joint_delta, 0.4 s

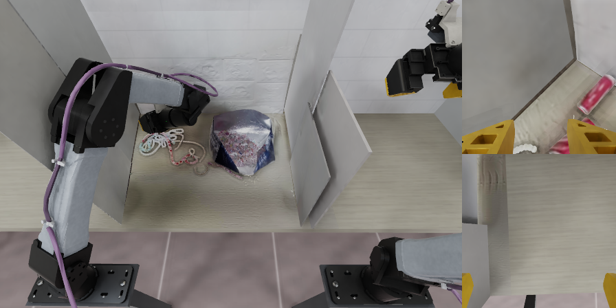R joints -14 78 97 -84 -5 -10, 273 -361 292, 43 -2 -90, -4 -100 0, 93. L joints -25 135 96 -52 -64 -71, 455 261 49, 38 81 -44, 80 -53 -29, 35. Camera -81 -9 549, 62 1 -78, 0 -100 -1

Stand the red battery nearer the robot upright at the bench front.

L518495510476492471499
